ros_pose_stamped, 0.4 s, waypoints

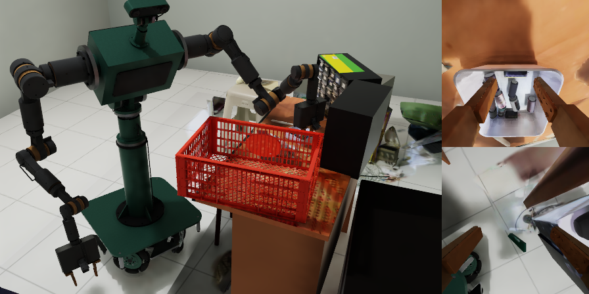R 405 -423 -371, 32 -1 -95, 0 -100 1, 72. L 619 507 40, 1 0 -100, -4 -100 0, 38. Base. Camera 1586 -665 826, -69 52 -50, 60 80 0
right_pose: {position: {x: 0.4047, y: -0.4233, z: -0.3710}, orientation: {x: 0.987, y: -0.001, z: 0.163, w: 0.007}}
right_gripper: {position: 0.0720}
left_pose: {position: {x: 0.6193, y: 0.5069, z: 0.0401}, orientation: {x: -1.000, y: 0.018, z: -0.003, w: 0.000}}
left_gripper: {position: 0.0381}
base: {forward: 0.0000, left: 0.0000, turn_left: 0.000}

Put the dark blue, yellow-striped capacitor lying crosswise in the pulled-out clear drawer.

right_pose: {position: {x: 0.4048, y: -0.4233, z: -0.3709}, orientation: {x: 0.987, y: -0.002, z: 0.163, w: 0.007}}
left_pose: {position: {x: 0.6207, y: 0.5048, z: 0.0194}, orientation: {x: -1.000, y: 0.013, z: -0.004, w: 0.000}}
